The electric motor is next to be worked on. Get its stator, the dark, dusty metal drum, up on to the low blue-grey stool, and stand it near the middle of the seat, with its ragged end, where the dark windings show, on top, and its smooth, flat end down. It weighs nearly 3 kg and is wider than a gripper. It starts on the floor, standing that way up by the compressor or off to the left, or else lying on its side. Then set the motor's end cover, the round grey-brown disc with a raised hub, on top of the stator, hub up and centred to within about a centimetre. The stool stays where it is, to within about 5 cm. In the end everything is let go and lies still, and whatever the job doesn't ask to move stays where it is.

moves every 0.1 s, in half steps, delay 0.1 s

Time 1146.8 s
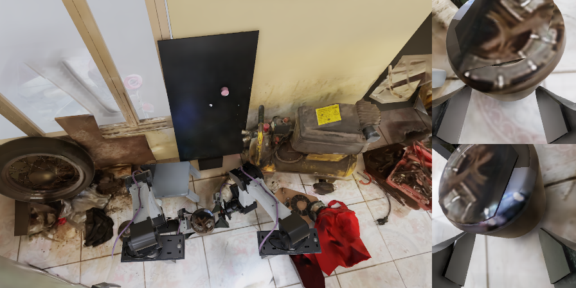C562 R499842324410537476493541591087 L474842316591537520515516402087

R527496493445526486500 L502504491484508500500
R523494486439526486500 L502504491486510501500
R522494480435526485500 L501504496488510501500
R521494474432526483500 L502504493488510503500
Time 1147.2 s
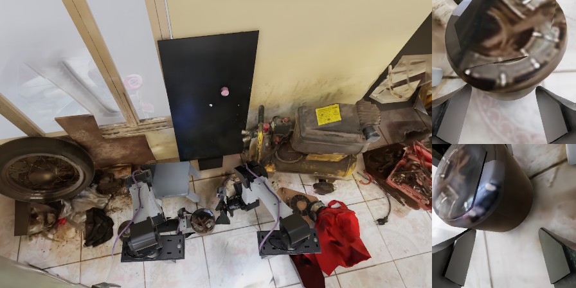C562 R501842327409538481504554584087 L474843316591537518514512402087

R520494471430524484500 L504504491486510503500
R519496467428522484489 L506504490484510504500
R517496467428522484489 L504506491484508504500
R516496465426520483493 L503508495482504502500
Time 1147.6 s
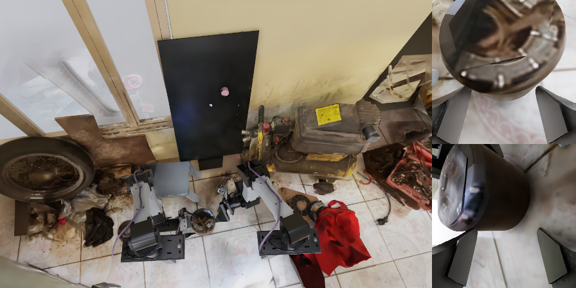C562 R502843328410539482517572567077 L475844315591538514511510401087

R515496461424518483500 L501512498481500505500
R512492464424518485500 L502514501483500504500
R510488465424516485500 L503516503485498506500
R507486468438512490500 L500514502489500505500
